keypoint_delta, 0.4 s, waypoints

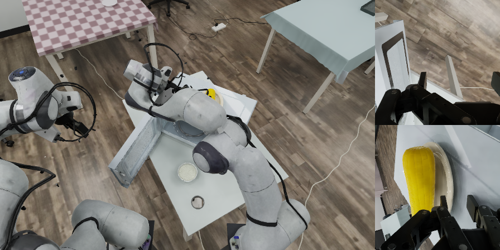R 34 842 700, 79 61 -2, -61 79 -1, 33. L -430 778 484, 4 100 7, -89 0 45, 88. Camera 1129, 1 83 56, 100 -2 0

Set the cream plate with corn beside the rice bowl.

R524508494502499502496505503 L500500500496500502504500498
